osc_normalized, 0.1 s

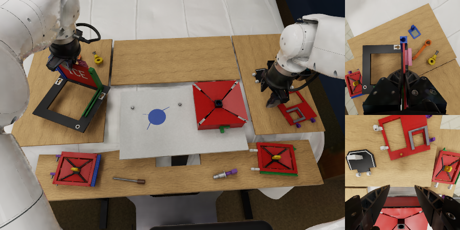R 455 -290 109, 0 -1 -100, -100 -3 0, 58. L 544 334 184, 10 23 -97, 92 -38 0, 4. Camera 89 34 735, 44 -2 -90, -4 -100 0

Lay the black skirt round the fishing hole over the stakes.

[0.000, 0.000, 0.000, 0.000, 0.000, 0.000, -0.40, -0.019, -0.058, -0.003, 0.002, 0.001, 0.040, 1.00]
